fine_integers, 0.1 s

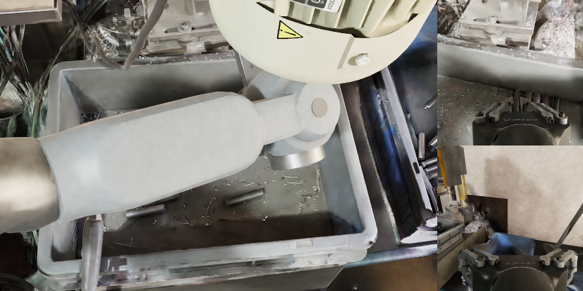R 304 -452 290, 88 38 -28, 39 -92 0, 102. L 591 167 25, 54 16 -83, 28 -96 0, 14. Camera 159 194 730, 46 -1 -89, -2 -100 0
30446,-45227,28996,-22896,-4723,-17176,10180,59145,16651,2513,-28995,-4215,-8879,1407

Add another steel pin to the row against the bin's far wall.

30446,-45227,28996,-22896,-4723,-17176,10180,58168,16558,3230,-29343,-2919,-8871,2328
